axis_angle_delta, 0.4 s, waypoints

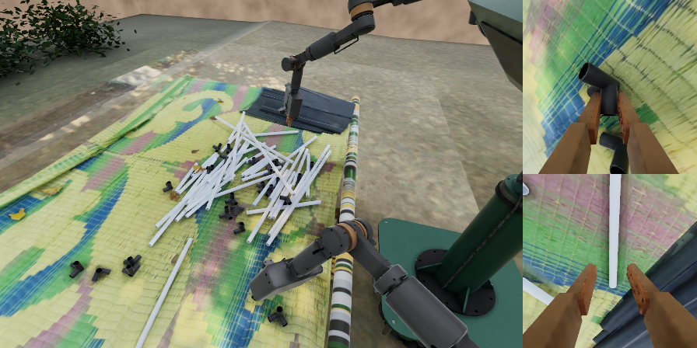R 565 -436 63, 9 4 -100, 42 -91 0, 27. L 445 369 32, 44 4 -90, -65 -68 -35, 13. Camera 366 661 668, 22 -73 -64, -96 -29 0

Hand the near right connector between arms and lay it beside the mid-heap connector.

right position: 0.0 0.0 0.0; rotation: -0.46 0.62 0.63 0.1; gripper: 2.6
left position: 0.1 0.0 -0.4; rotation: -0.50 -0.33 0.80 0.3; gripper: 0.8
